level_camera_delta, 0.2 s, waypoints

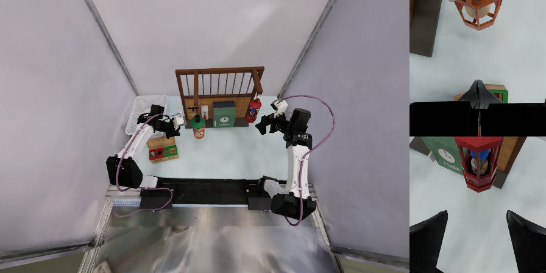R 293 659 467, -43 42 80, 88 0 47, 81. L -168 771 469, 67 71 23, 26 6 -96, 0. Camera 961, -2 86 50, 100 2 0

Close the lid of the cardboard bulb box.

R522550461485541497501 L449505528487505526500
